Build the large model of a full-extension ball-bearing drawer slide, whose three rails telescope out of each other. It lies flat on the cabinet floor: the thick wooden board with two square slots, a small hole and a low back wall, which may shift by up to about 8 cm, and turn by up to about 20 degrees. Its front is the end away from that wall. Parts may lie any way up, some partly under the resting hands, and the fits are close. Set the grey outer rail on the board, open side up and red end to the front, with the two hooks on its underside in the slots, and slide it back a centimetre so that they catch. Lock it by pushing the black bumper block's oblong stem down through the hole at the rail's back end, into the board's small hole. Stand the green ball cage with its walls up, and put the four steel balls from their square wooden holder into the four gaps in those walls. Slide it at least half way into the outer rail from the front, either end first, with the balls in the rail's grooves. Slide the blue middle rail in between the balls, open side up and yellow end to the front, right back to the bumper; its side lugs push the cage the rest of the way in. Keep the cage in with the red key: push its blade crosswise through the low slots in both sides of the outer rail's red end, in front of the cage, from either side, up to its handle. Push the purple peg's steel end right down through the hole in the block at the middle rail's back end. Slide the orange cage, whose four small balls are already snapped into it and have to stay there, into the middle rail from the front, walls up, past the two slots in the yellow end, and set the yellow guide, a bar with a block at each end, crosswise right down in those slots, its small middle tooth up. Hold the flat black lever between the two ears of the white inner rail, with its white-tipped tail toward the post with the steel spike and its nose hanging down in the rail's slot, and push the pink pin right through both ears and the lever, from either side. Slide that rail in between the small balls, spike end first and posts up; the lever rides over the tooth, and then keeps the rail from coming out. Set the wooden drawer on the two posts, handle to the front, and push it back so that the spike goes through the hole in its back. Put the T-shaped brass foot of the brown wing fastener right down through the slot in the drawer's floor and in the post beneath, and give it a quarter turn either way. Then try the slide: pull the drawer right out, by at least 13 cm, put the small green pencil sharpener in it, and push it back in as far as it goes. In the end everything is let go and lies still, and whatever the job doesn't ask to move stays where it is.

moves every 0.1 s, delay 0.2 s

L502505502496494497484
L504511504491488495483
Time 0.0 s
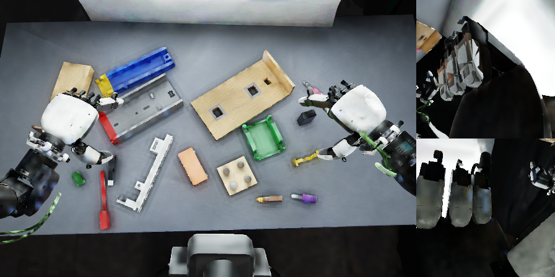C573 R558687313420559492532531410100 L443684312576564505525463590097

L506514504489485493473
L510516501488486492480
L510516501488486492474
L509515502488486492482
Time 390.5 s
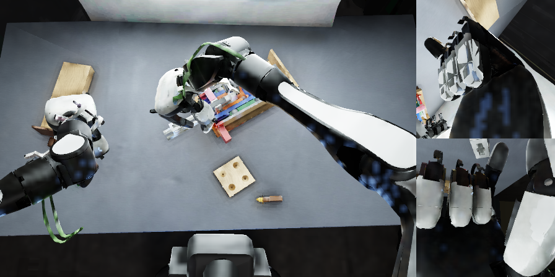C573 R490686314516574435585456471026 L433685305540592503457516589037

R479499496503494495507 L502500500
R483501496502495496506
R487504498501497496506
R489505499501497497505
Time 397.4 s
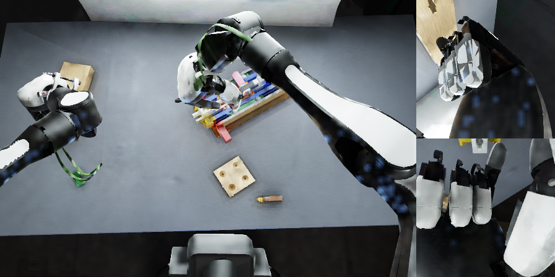C573 R508683325538575445580444479031 L416694326527590533416505554075

L490508515502489501511
R496500498 L492507513502491501510
R496500497 L490507514502489501509
R496500497 L488507515501489501507
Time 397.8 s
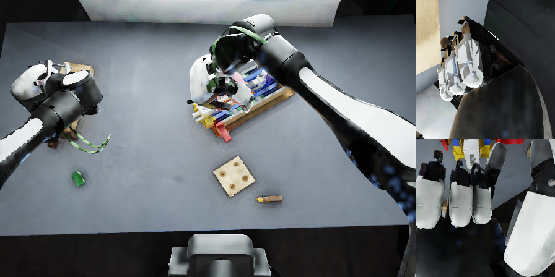C573 R514684325538574445580444478031 L410697333518589541407502537087

R497500498 L492505509501493501506
R498500499 L496507506501495500505
L496508505501495500500
L496508505500496500500
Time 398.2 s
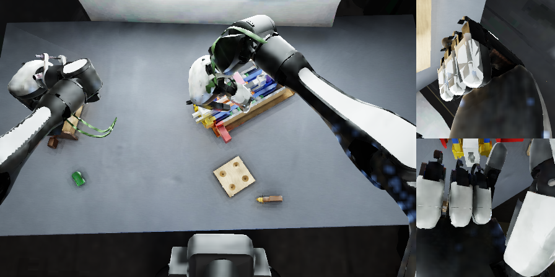C573 R513684324537574445580444479031 L406699338512589545403500526090

L496506505500496501500
L496506504501496501500
L497507504501497500500
L497507503500497500500
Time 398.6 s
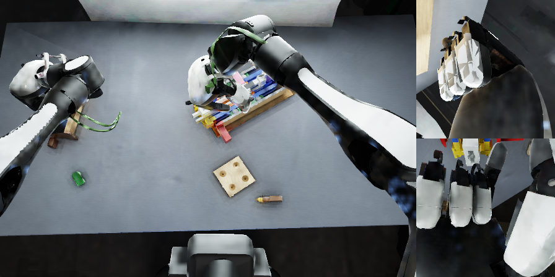C573 R513684324537574445580444479031 L405701339509588546402500520091

L497504503
L499502501
hold
hold
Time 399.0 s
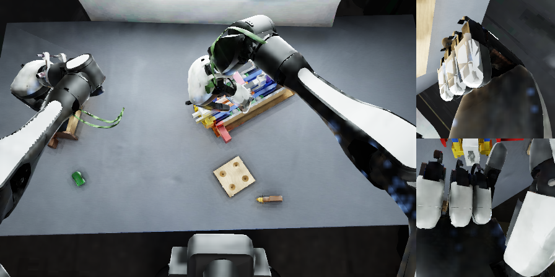C573 R513684324537574445580444479031 L404703341508588547402500517091

L498500500
hold
hold
hold
hold
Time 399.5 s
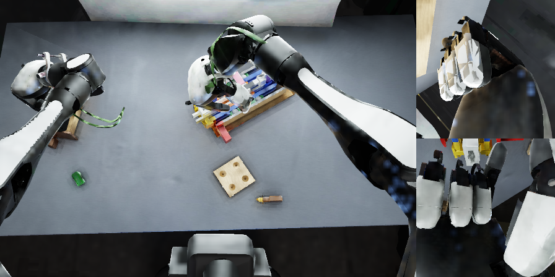C573 R513684324537574445580444479031 L404703341508588547401499517091

hold
L499508499
L498515498
L499513498
L501511500
L500510501
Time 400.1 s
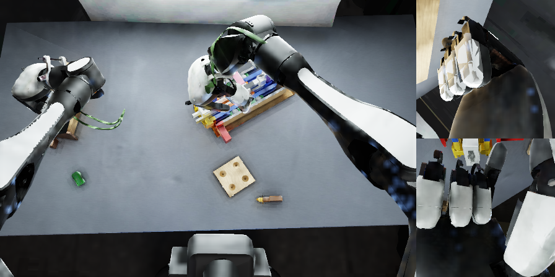C573 R513684324537574445580444479031 L403707340507588546401499517091

L501510501
L501506500
L501505501
L501506501
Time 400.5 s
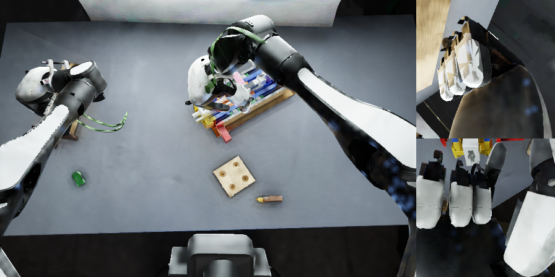C573 R513684324537574445580444479031 L403710340508588546401499517091

L500508500
L501508500
L501506500
L501503501500500500460
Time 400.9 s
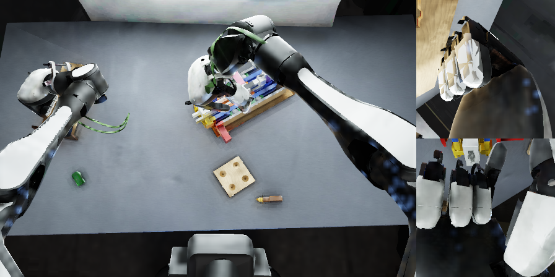C573 R513684324537574445580444479031 L403712340507588546401499517091

L501501501500500500460
L500500500500500500460
L500499500500500500460
L500499500501500500460
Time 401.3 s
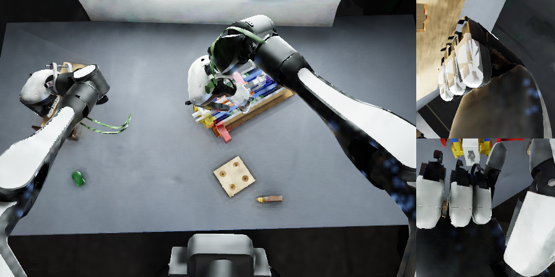C573 R513684324537574445580444479031 L403714340508588546401499517076

L500500500501500500460
hold
hold
hold
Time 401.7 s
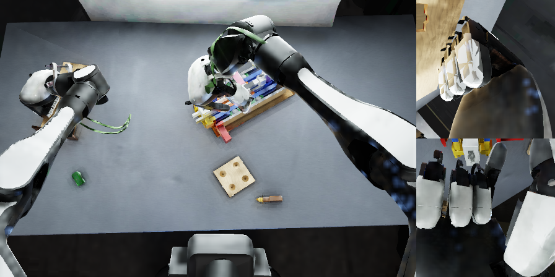C573 R513684324537574445580444479031 L403714340508588547401499517076

hold
R493492493503504507512 L500487500
R487484485505507514512 L500474500
R489481484506506516517 L501464497498500498490
R496483488505507514515 L499460492496499497490
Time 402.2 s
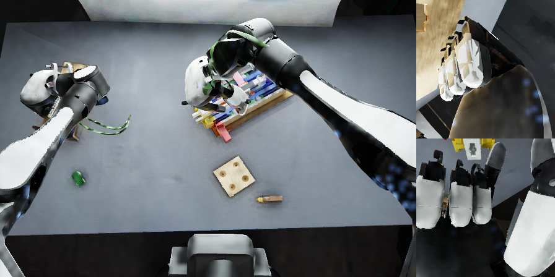C573 R509683322531578445583450476034 L404712340509588546402501518076

R498486491505507511511 L499462490496498496490
R496485489505508512515 L506470483494498491490
R492482486506508514514 L512477476491499488490
R496487491505505511511 L509485481493499491490
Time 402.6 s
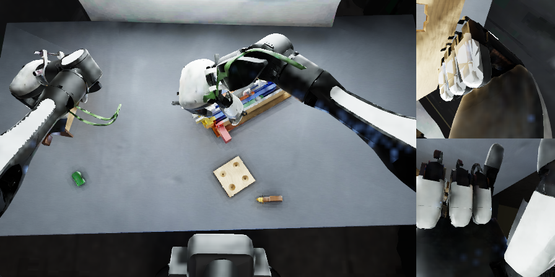C573 R504676316510585448588468465045 L407699337514590541402507518076

R497487491505506511515 L510491480493498490490
R493484488505508513513 L515494474490499488490
R495488490505506510511 L511496479493499491490
R495488490505505510515 L511497479493498491490
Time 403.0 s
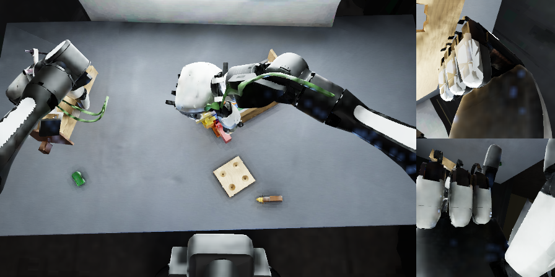C573 R499670311490588453588486456055 L413694328528591530404524516076

R493485488506507512513 L515497474491498488490
R495488490505506510510 L513497478492498490490
R496490491506504508512 L513498478492498491490
R496490492505505509511 L516499473491497489490
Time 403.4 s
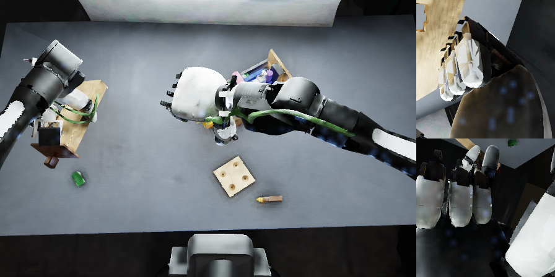C573 R495665306472587459585502448065 L419694319541589520409540510076

R497492494505503507509 L515499476492497490490
R499494496505502505509 L514500477492497490490
R499495496504503504508 L516501473491497489490
R500496498504502503507 L514501477492497491490
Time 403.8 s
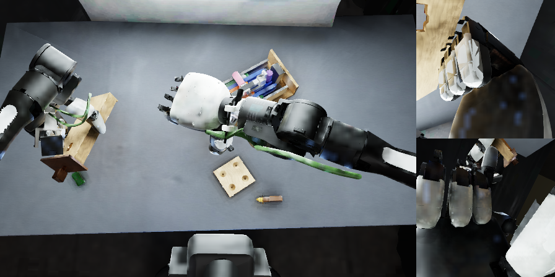C573 R492661302460584464581514443071 L426693311553584512415553503076

R500497499505501501507 L515501477492497490490
R500497498503502502507 L518501474491496488490
R501498500504500501506 L515500479492497490490
R501498500504500501507 L515498479492496490490
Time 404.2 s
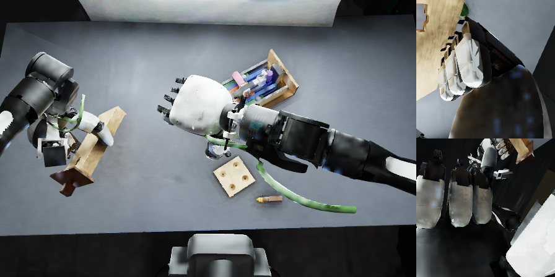C573 R490659300453582467577520440074 L433694301564577506424564492076

R500497499502502502506 L519497476491494488490
R501499500504501501505 L514497481493496491490
R501498500504501501506 L515495482493495490490
R501498500504501501506 L520492478491493487490
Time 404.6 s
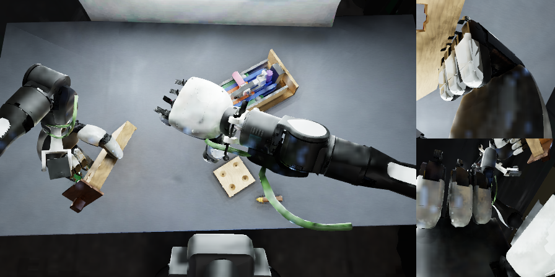C573 R489658299450581469576524439077 L440694292574567502435573480076

R499496498504502502507 L524488475489492485490
R499496498504503503507 L523486477489491485490
R498495497506503504508 L522484481490490486490
R498494497506503504507 L521482483490490486490
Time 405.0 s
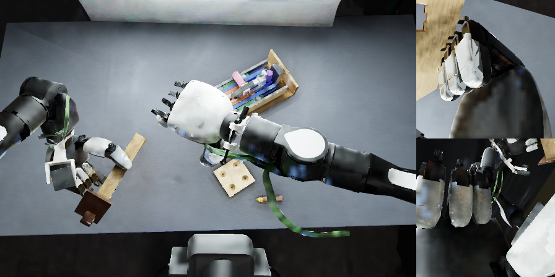C573 R488656297445578471573528437079 L448691284585553502451579465076

R494490492507505507510 L520480486490489486490
R490485488507507512509 L520479489491488486490
R487483484509508514511 L518478493491488487490
R486481482508509515510 L517477495491488487490
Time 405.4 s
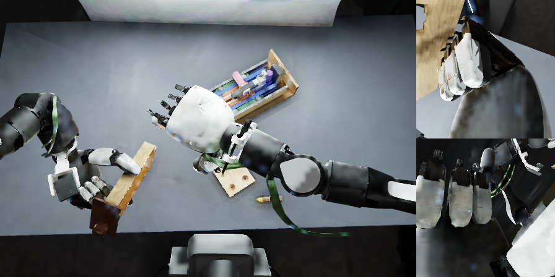C573 R485652294435573479565538434084 L457685278592537509473581447076

R479489483506507514508 L516476499491487487490
R471497482505504512506 L515475501492486488490
R478502486502501506505 L513475505492486488490
R487501491500499502505 L511475507492485488490
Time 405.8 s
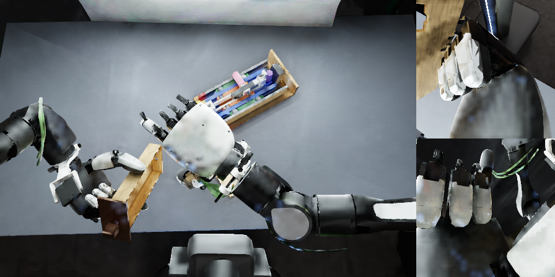C573 R479647290421561494548556432090 L464676276595523522497576435076

R496499497 L509476511493485489490
L507476513493485489490
R500499502 L504478514494485490490
R501499502 L502482514495487492490
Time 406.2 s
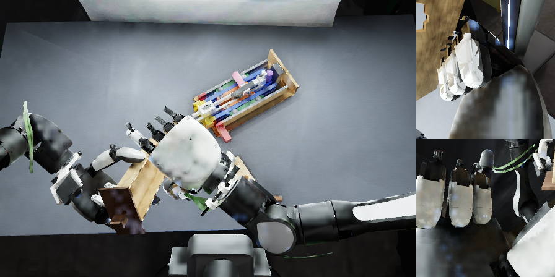C573 R475648286419559494547558433091 L469667279591512539522566429076

L501486511496490494490
L500491506498494496490
L500492506498495497490
L499492507498495497490
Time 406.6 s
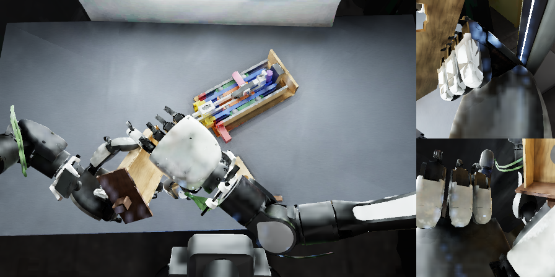C573 R475648286419558494546558433091 L470661284585507553540558429076

L499492507499495497490
L499493507499495497490
L500493506499495497490
L500493506499495497490
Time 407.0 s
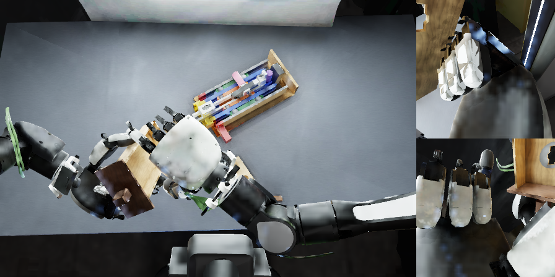C573 R475648286419558494546558433091 L470659287581506558546555430076

L499493506499495497490
L499494504500497498490
L499496501
L500497500
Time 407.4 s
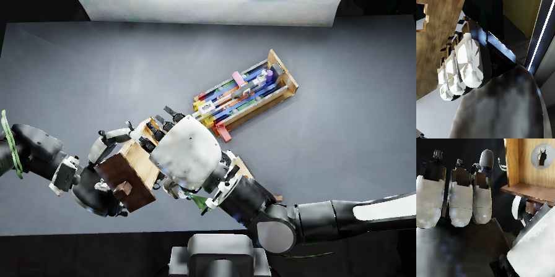C573 R475648286419558494546558433091 L470658289578505563552552432076

L500497501
L500497501
L500498501
L500498501
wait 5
R495505501500501501500
R491510501500502501500
R491511500
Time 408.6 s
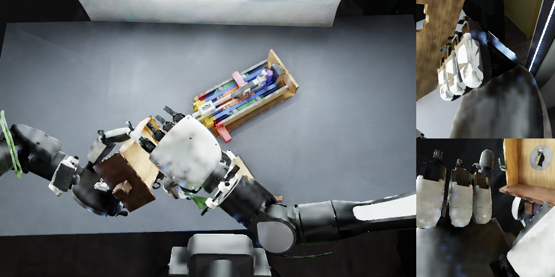C573 R475648287419558495546558433091 L470657289577504563552552433076

R489508497
R491506497
R492505498
R492505498
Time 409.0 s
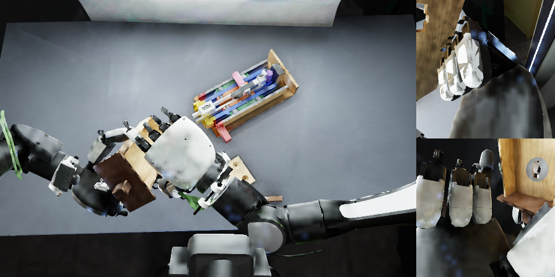C573 R472651287418558496544558432091 L470657289577504563552552433076

R492505499
R492506498
R495505498
R497502498500500500460
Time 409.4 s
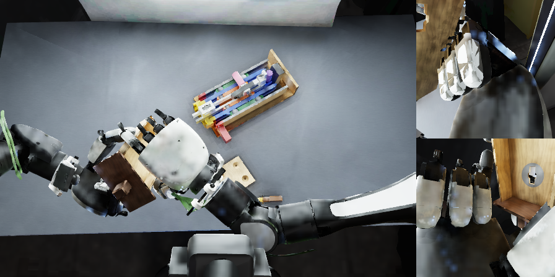C573 R469652287418558496544558432091 L470657289577504563552552433076

R499501499500500500460
R499501500500500500460
R499501500500500500460
R499501499500500500460
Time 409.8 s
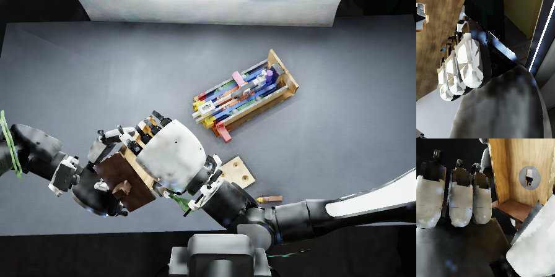C573 R469653287418558497544558432077 L470657289577504563552552433076

R500501499500500500460
hold
hold
hold
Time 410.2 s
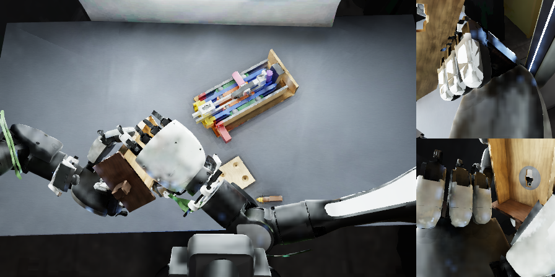C573 R469653287418558497544559432077 L470657289577504563552553433076

hold
L500500500500500500522
L500500500500500500522
L500500500499500500518
L500501500500500500511
L500501499500500500507
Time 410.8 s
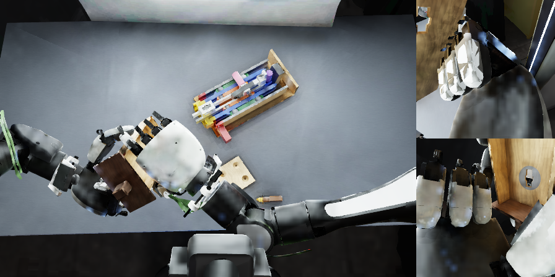C573 R469653287418558497544558432077 L470657289577504563553552433083

L500501499500500501506
L500501500500500501505
hold
hold
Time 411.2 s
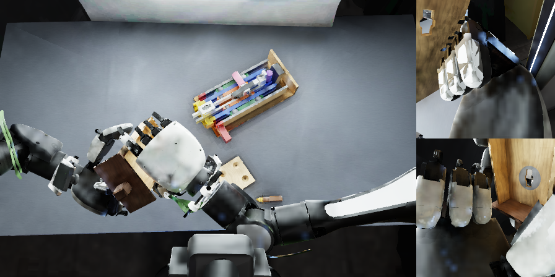C573 R469654287419558497544558432077 L470657289577503564553552433088

L492500493
L484500487
L479500483
R501500502 L479498482
R502501504 L472498482
R502501504 L468497481
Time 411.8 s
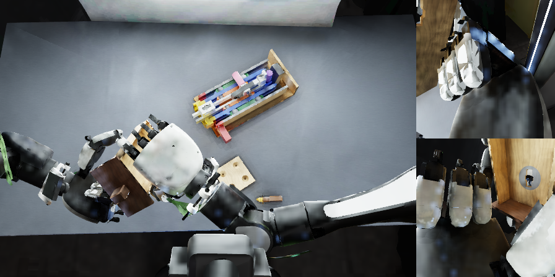C573 R467653285418557495545558432077 L464657285576503565554553435088

R506502509500503494490 L484508479
R511503515501504487490 L503516477499499500500
R508499511500502491490 L509513481
R506499511501502492490 L515512479
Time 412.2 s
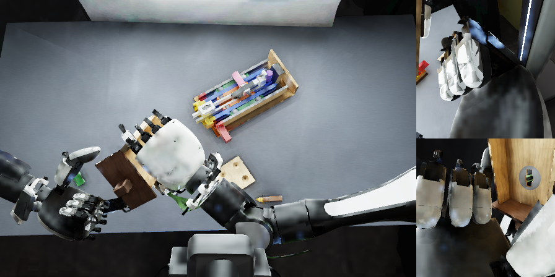C573 R470655289423564500546556431077 L456658277578502563552553433088

R509502514502503488490 L519513476
R506501511500503491490 L517510479
R507501513500504490490 L522506493
R509503517501504485490 L529503506
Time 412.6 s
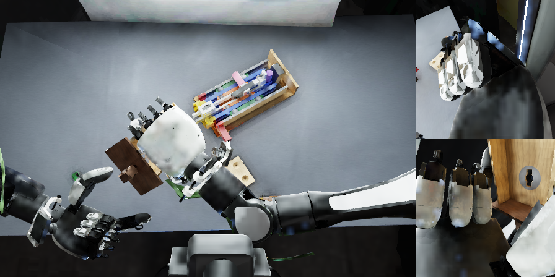C573 R475656295434575505551550430077 L462662268578502563553552433088

R510503520501505484490 L521500507
R508502518501505485490 L508499501
R507502518501505485490 L501501497
R507503518501504485490
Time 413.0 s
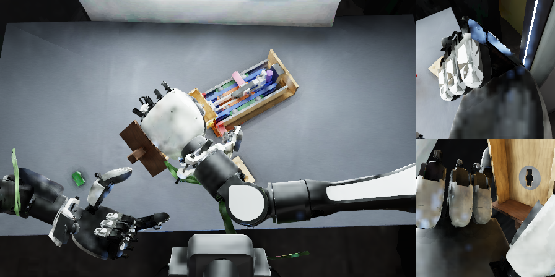C573 R482657304454588513555540427077 L469663270577502564554551433088

R507503519501504485490
R507504520501505485490
R507505520502505484490
R507506519502505484490
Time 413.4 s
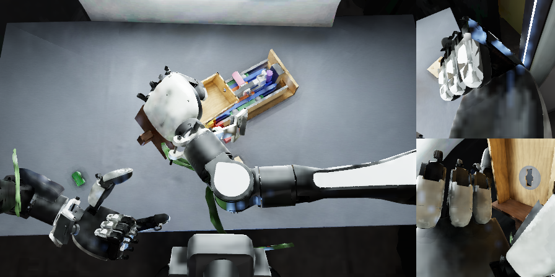C573 R488659313478596518557528423077 L470663269577502564554551433088

R506511519501505484490
R506516520502505484490
R506524518502505486490
R505531515501504487490
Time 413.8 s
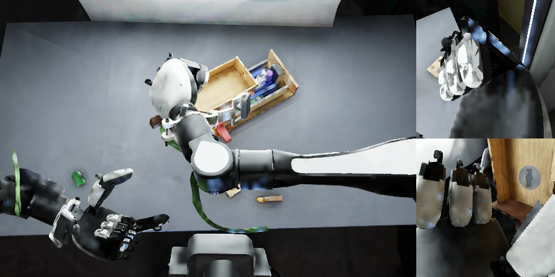C573 R494662322503598522556516419077 L470663269577502564554551433089

R502526512501502489490
R499527508501501493490
R497528506501500496490
R497528504501500496490
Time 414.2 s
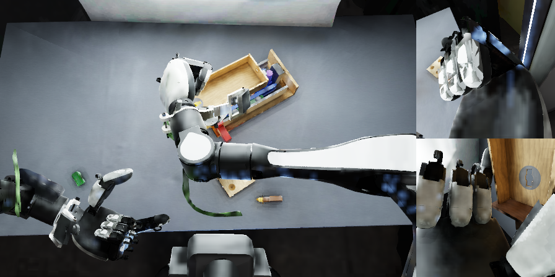C573 R499673328522595522552508415077 L470664269577502564554551433089

R497523502500499497490
R495517501
R495513501
R496512500
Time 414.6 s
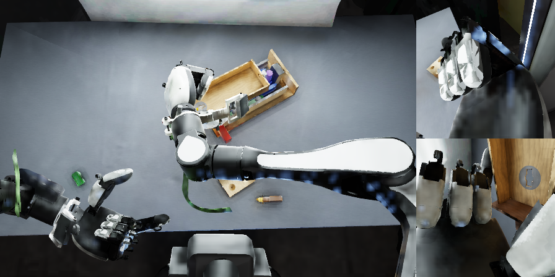C573 R500683330527594522551505414077 L470664269577502564554551433089

R496511499
R495508499
R495507500
R495507500
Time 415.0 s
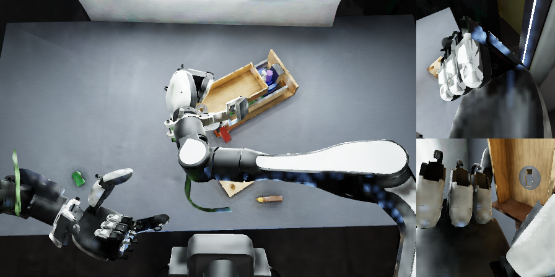C573 R501688331527594522551505414077 L470663269577502564554551433089

R495505499
R496502500
R497500501
R498499501
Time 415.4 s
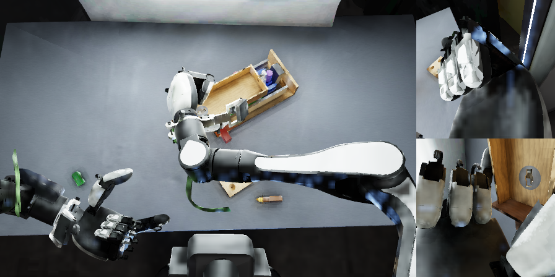C573 R501691331527594522551505414077 L470664269577502564554551433089

R497500500
R496500499
R496499499
R496499499
R497499499
R497499500
R498500500
hold
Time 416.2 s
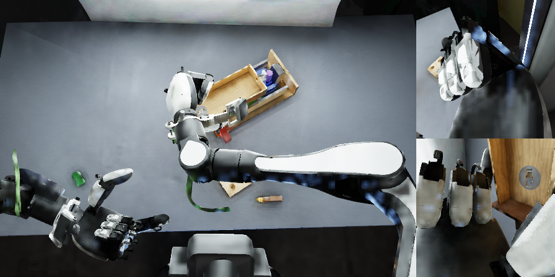C573 R500691331527594522552505415077 L470664269577502564554551433089

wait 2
R501499502501500500490
R502499504502500500490
R502500503
hold
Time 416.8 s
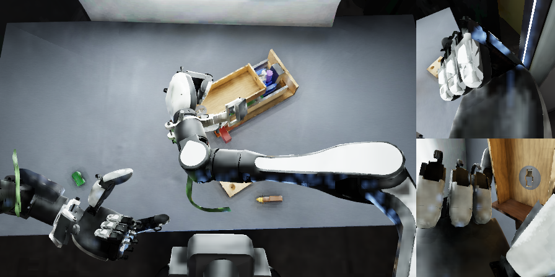C573 R500690331526594523553506415077 L470664269577502564554551433089

hold
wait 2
R503500501
R504500502
R505500503
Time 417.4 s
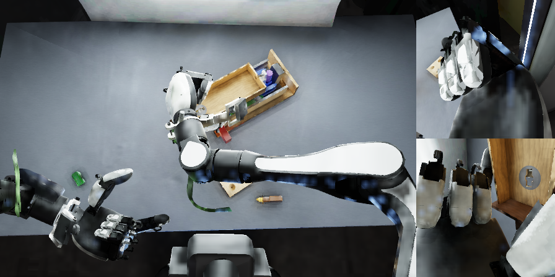C573 R500691332526594524553507415077 L470664269577502564554551433089

R505500503
R505500503
R506500503
R506500503
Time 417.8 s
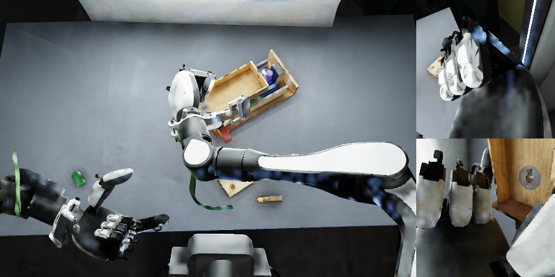C573 R502691333526593524553507415077 L470664269577502564554551433089

R506500503
R503500502
hold
hold
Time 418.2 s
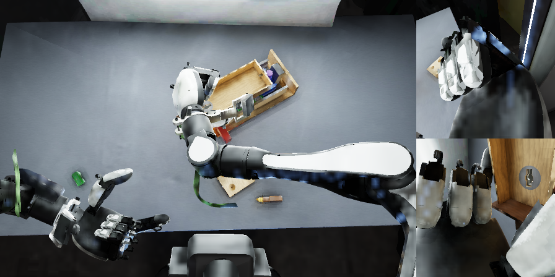C573 R504691334526593524552507415077 L470664269577502564554551433089

hold
R501500500501500500524
R501500500501500500524
R501500500500500499519
R500501499499501500511
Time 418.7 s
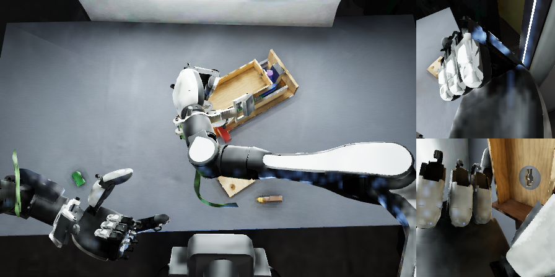C573 R504691334526593525553508415080 L470664269577502564554551433089

R499501498499501501508
R499501498500500500506
R499501499500500500505
hold
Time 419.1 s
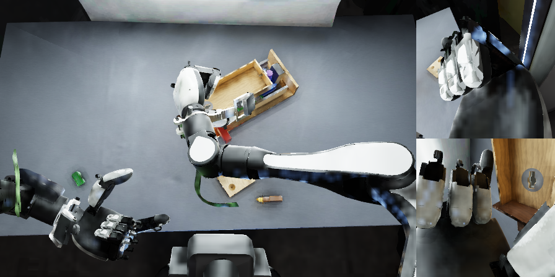C573 R504690335527593526553508415090 L470664269577502564554551433089

hold
R500486499
R500472499
R498464506501495499500
R501463513503491498500
R504473516504487497500
